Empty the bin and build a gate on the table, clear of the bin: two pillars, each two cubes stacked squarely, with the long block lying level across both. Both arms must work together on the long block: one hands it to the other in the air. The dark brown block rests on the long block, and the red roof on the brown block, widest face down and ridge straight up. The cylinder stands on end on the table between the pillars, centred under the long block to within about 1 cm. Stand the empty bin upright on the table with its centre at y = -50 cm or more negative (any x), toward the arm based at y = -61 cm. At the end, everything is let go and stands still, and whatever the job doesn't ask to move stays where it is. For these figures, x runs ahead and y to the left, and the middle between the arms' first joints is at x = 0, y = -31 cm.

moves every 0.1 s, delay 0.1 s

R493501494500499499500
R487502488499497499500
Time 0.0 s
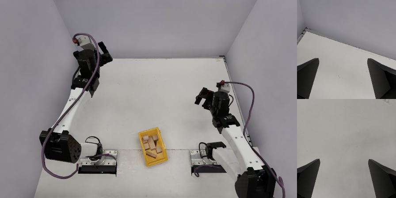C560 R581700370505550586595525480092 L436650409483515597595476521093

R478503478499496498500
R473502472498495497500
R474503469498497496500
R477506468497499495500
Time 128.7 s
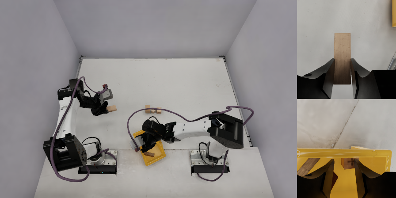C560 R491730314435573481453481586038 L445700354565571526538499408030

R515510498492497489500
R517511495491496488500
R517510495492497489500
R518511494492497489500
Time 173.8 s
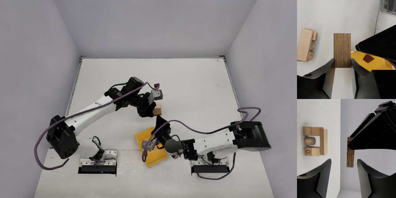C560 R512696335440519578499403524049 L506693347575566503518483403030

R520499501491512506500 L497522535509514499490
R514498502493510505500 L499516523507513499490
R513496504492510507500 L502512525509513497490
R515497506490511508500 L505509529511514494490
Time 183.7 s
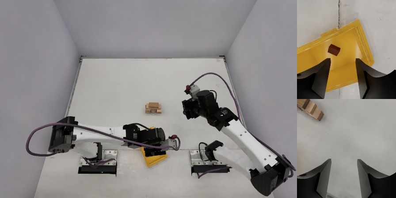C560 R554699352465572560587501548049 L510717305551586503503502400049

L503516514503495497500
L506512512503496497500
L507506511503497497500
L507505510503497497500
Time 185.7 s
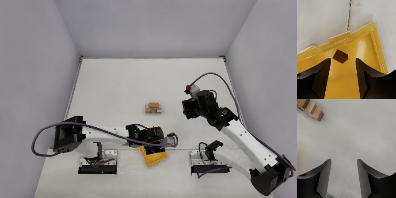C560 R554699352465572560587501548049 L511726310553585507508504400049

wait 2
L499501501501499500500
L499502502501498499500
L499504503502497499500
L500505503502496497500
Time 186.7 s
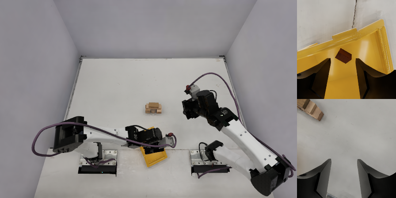C560 R554699352465572560587501548049 L509728312552584512511507401049

L503508498
L503510498
L503509498
L504508499
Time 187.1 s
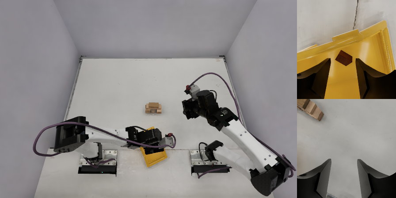C560 R554699352465572560587501548049 L509731312553584513511508401049

L504507499
L504508498
L503508497
L503507497
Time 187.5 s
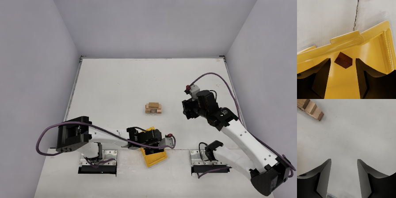C560 R554699352465572560587501548049 L510733312553584513511508401049

L503504498
L503501498
L503500498
L502500498
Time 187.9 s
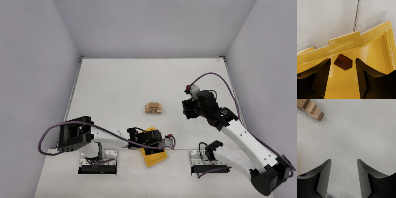C560 R554699352465572560587501548049 L510734312553583513511508401049

L502501497
L502501498
hold
hold
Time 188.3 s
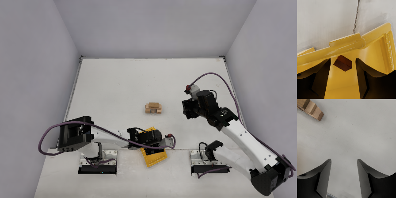C560 R554699352465572560587501548049 L510735312554583513513507401049

hold
hold
hold
L500500499500503501493
L499500500499505501493
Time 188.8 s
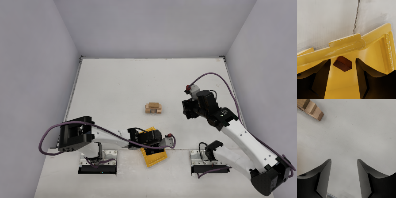C560 R554699352465572560587501548049 L510735312554583513513507401049

L499500499499511501488
L499499499498516502492
L499500497497521502494
L498500496496524503500
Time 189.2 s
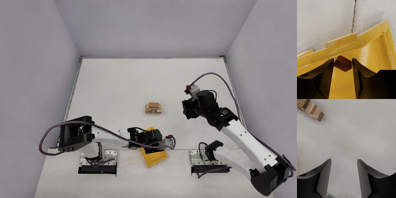C560 R554699352465572560587501548049 L510735312554584509506507400036

L499499494496527503500
L500497493496528502500
L500496493495529501500
L499496492495529502500
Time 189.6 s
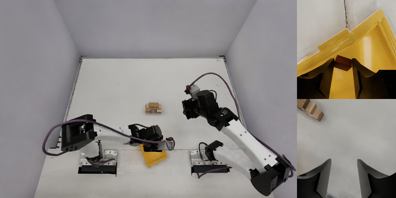C560 R554699352465572560587501548049 L510736312552585497486505401036

L499496492495525502500
L499496492495521501500
L499496492495515500500
L498496494496510500500
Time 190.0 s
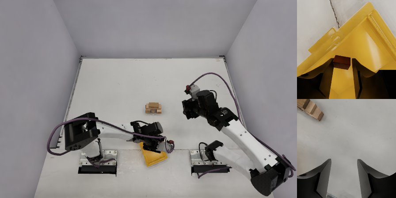C560 R554699352465572560587501548049 L510736311549586486467503406036

L498496494496507500500
L498497495496505501500
L498497495496504501500
L499497496497503501500
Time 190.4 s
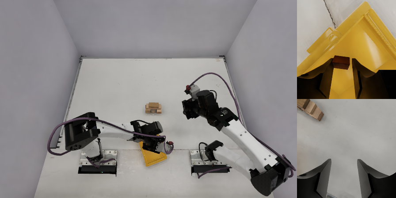C560 R554699352465572560587501548049 L509736311548586482461502408036

L500498498
hold
hold
hold
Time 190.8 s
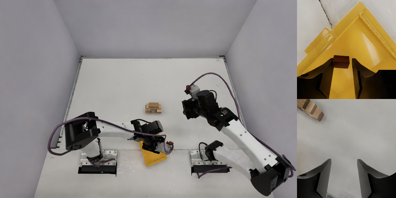C560 R554699352465572560587501548049 L509735310547586479459500409036

hold
hold
L501500501500499499464
L501499501500499499464
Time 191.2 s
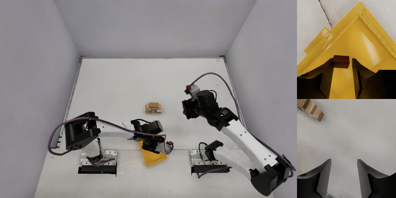C560 R554699352465572560587501548049 L509735310547586479459500409033

L501499501500499499472
L501500500500499500472
L501500500500499499472
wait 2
L500498500
